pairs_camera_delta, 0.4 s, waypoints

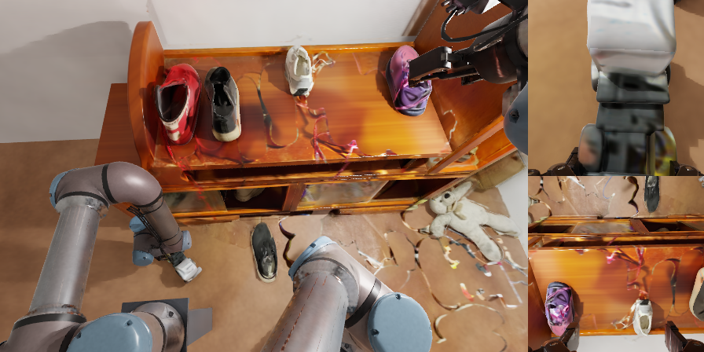R 286 -161 451, -5 -7 100, -100 3 -5, 87. L -438 371 1328, 20 59 78, -69 65 -32, 78. Camera 1420, 2 -41 -91

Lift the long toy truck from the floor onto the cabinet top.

L: position x=+27 y=-47 z=-155 rotation rx=-1.3 ry=+8.7 rz=+19.3 grip=-40
